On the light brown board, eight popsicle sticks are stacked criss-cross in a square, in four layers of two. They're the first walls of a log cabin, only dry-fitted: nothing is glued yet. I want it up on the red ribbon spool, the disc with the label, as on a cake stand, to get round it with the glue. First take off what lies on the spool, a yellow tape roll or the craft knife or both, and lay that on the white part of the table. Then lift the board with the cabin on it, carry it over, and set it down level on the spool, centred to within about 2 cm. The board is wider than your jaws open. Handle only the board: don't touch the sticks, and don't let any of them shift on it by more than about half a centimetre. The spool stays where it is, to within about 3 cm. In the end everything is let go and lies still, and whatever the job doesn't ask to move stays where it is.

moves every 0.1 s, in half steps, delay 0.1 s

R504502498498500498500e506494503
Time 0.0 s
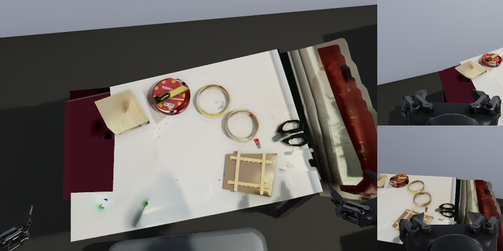C569 R582719303473562574594499535090e609645159 L411714290510559580599504485089e427673146

R519510496495498493500e523478512
R535520493491494489500e548454527
R549532491488492483500e568432545
R555538495484488478500e584418567
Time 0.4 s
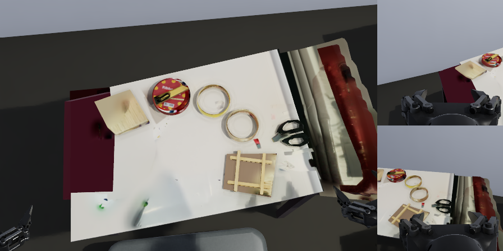C569 R588722302477567570593494537090e616638165 L411714290510559580599504485089e427673146

R550540503482484478500e591410592
R541542516482480478500e593412618
R520548524484478480500e586422639
R494554536485476484500e576440659
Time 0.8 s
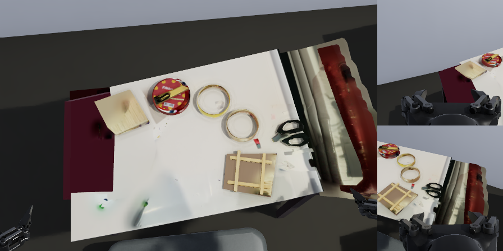C569 R597728305480576562588486546090e631625181 L411714290510559580599504485089e427673146

R466566539485476490500e565464671
R438576540486476497500e549492676
R412584531486478503500e533518670
R395586522487482507500e517538654
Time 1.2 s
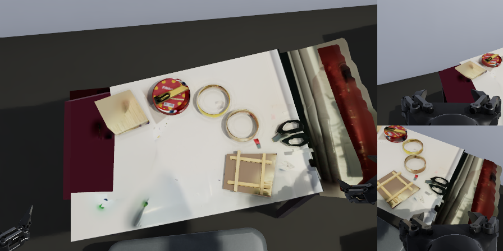C569 R591740314477582552580485558090e642619212 L411714290510559580599504485089e427673146

R386584511487486511500e504554635
R386580498487490513500e495562610
R398568492491492511500e492562584
R419552486493494509500e490550557
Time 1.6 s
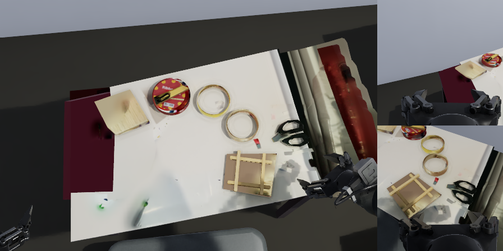C569 R571756317468584544576495565090e644627237 L411714290510559580599504485089e427673146

R451530489495498506500e493532533
R478512496e497514514
R494504499
hold
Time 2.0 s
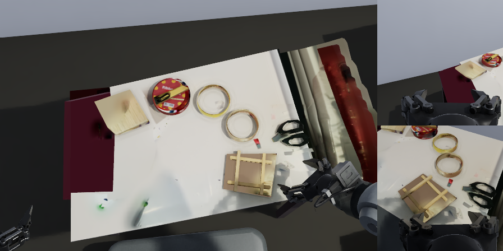C569 R562761315465584541575499566090e643633244 L411714290510559580599504485089e426674146

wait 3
L509506511498504502500
L518512522498506502500
L532522537496512502500
L542530546494514503500e415504546
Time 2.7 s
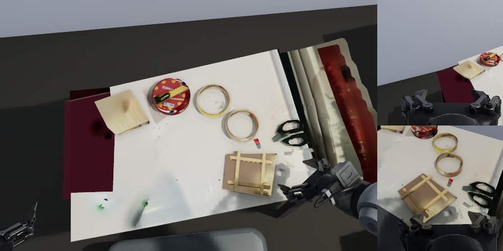C569 R563761315465584541575499566090e643634244 L413716293512560579598505481089e422675149

L538526544494514503500e411496547
L542528540492516503500
L542530546492514503500
L543530551494516503500
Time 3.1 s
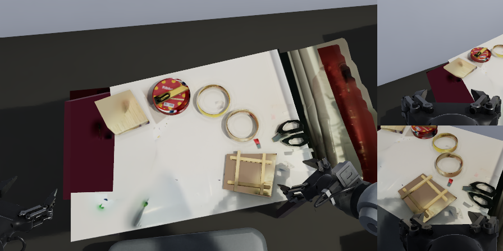C569 R563761315465584541575499566090e643634244 L422721303518564574595506471089e406676160

L525520529496510502500
L523522528496508504500e428470557
L536528542494512503500e407462587
L544532547491518505500
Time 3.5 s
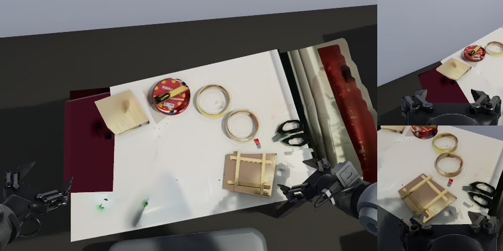C569 R562761315465584541575499566090e643634244 L429725311523567570593507463089e391673173

L523520528496510504500
L523520530496510504500e459482566
L536528542494514503500e448476597
L537530550493516505500
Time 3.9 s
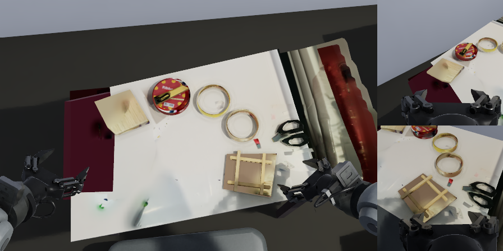C569 R562761315465584541575499566090e643634244 L437731320529571564588507453089e379669191

L521520528496508504500
L523518530496508504500e479484570
L534526542493512505500e476478598
L537530552493516505500
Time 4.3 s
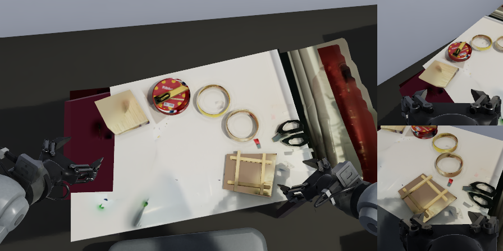C569 R562761315465584541575499566090e643634244 L444735327532574559584508446089e374667208

L521520532496510504500
L519520532496508504500e497490566
L532526541494512503500e501486589
L537528554493514505500
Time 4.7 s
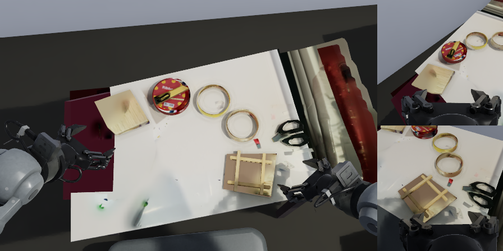C569 R562761315465584541575499566090e643634244 L451740335535577553578507438089e374666224

L521518532496508504500
L521520532496508504500
L532528541493514505500e520494578
L541530552493516505500
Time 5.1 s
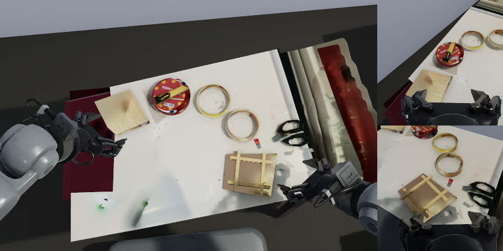C569 R562761315465584541575499566090e643634244 L457744341537580548573506432089e376666237

L516518536498508504500
L517520534496506504500
L530526543493512505500e531488575
L541528554493516505500e541486589
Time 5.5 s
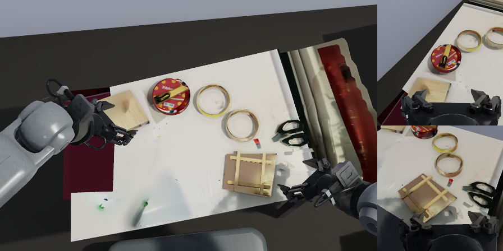C569 R562761315465584541575499566090e643634244 L465749350540583540566505425089e382665252

L515518534496508504500
L515520534496506504500
L530528543494512503500
L543526555496514504500e558482582
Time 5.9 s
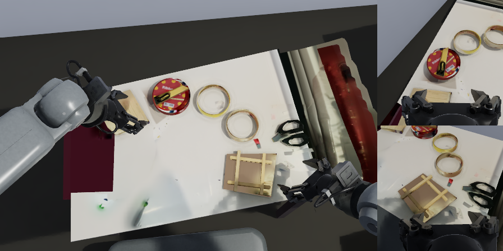C569 R562761315465584541575499566090e643634244 L470753357541585534560503420089e388664264

L514518538498506504500e533474554
L507518531497506506500
L515522530495508506500
L525516533496510504500
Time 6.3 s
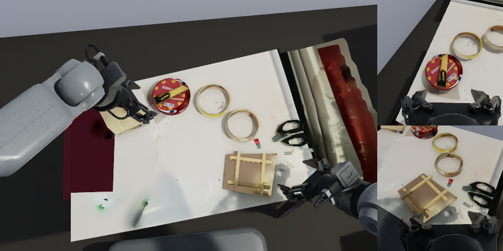C569 R562761315465584541575499566090e643634244 L477757364541587528553502415089e398661276

L511514527498506502500
L504512524498504502500
L504510517e523480526
L506506517500502502500e520478524
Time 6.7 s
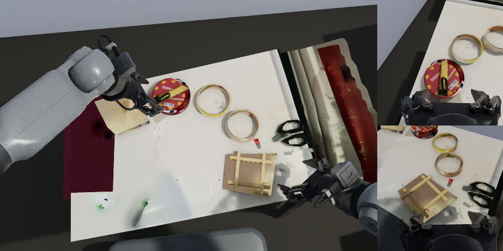C569 R562761315465584541575499566090e643634244 L480759369542587524550500413089e405660282

L501506512
L505506509500502502500
L505504509498504502500
L505504511
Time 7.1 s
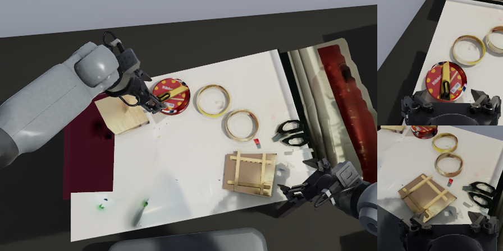C569 R562761315465584541575499566090e643634244 L481761370541588523548500412089e408658285

L503504514
L501504508e513486513
Le507484511
L496502502
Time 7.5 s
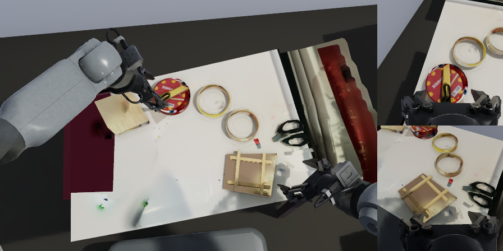C569 R562761315465584541575499566090e643634244 L482761372541588522548500412089e411657287

hold
hold
hold
L504508504500502500460
L507518507500502500460
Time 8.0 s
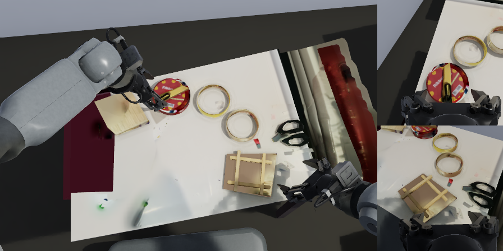C569 R562761315465584541575499566090e643634244 L482762372541588522547500412078e413657288

L511536511500500500468
L513548513500498500488
L507534507
L503528506
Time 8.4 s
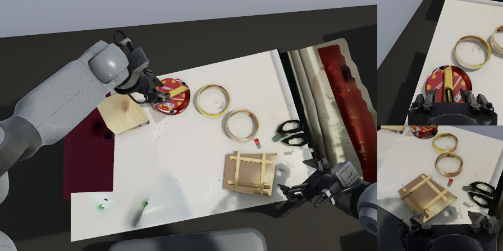C569 R562761315465584541575499566090e643634244 L485768374542588523547500412047e418660289

L505528511
L506524505
L500514502
L500510504
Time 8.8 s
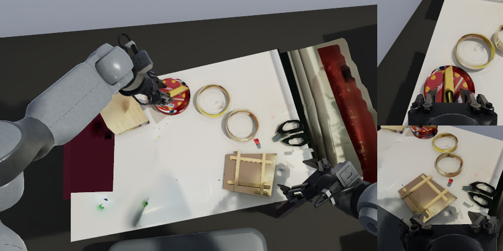C569 R562761315465584541575499566090e643634244 L486772376541588523548501412047e423663290

L502508500498500502460
L500504498498500502460
L496502500500500500466
L496502500500500500482
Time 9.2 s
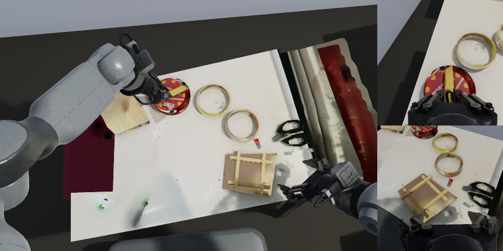C569 R562761315465584541575499566090e643634244 L487773376541588522547500412019e424663291

L496502500500500500482
L498502500500500500482
L498496500
L498490500
L500480500
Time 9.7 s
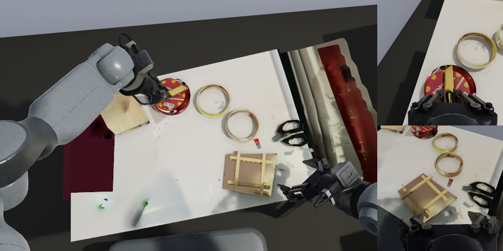C569 R562761315465584541575499566090e643634244 L487773376541588522547500412019e424663290

L504470500
L504474500
L504480502
L504490500
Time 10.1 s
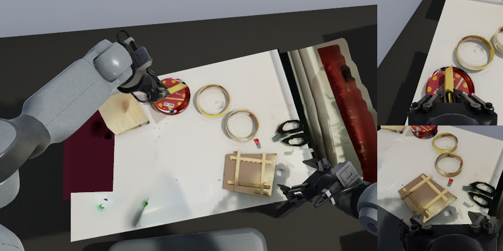C569 R562761315465584541575499566090e643634244 L486769376541588522547500412019e421661290

L504494500
L502496500
hold
hold
hold
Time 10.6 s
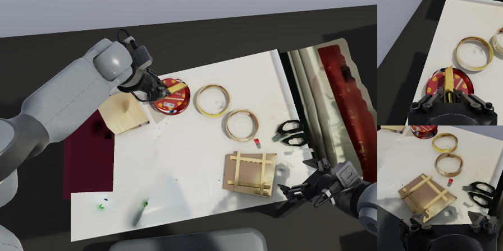C569 R562761315465584541575499566090e643634244 L487768376541588522547500412019e421660290

hold
hold
R500500500500500500460 L503500492500506500490
R500502500500500500460 L506502482500512500490
R498504500500500500460 L512504463500522500490
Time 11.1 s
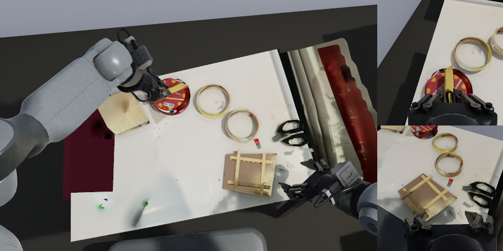C569 R562761315465584541575499566059e643634244 L487768374542588521544500410019e420660290

R498506500500500500460 L516506445500530500490
R498508500498500500460 L518506438500534502490
R500510498498500500466 L519506434500536502490
R500510498500500500482 L523506434500538500490
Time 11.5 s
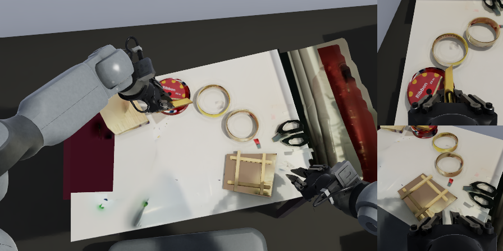C569 R562762316465584541575500566003e642634245 L491769363545588511522501402019e418658290

R498510498 L519508434500538500490
R498510498 L516518437500530500490
R498508498 L516528441498524500490e497520490
R500508498 L513542451498514500490e501532486
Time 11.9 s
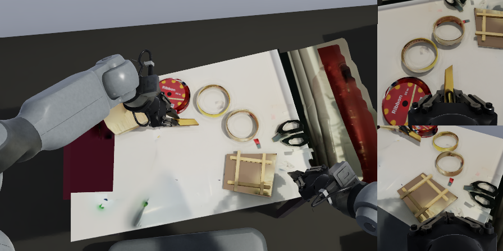C569 R562763316464584541575500566000e642635246 L494771352546589501501501400019e417657290

R500510498 L514546463
R500510498 L506534477
R500510498 L505520486
R500510498 L504510496500502500524
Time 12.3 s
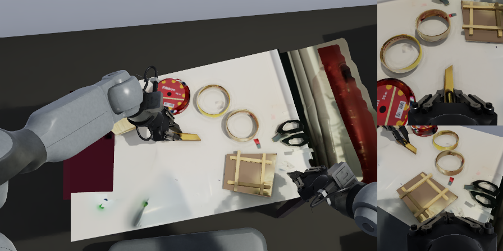C569 R562765316464584541575500566000e642636246 L495778346547588499498500400019e417662288

R500510498 L500506498500502500524
R498510498 L498504498500502500520
R498508498 L498504498500502500505
R498508498 L494494497
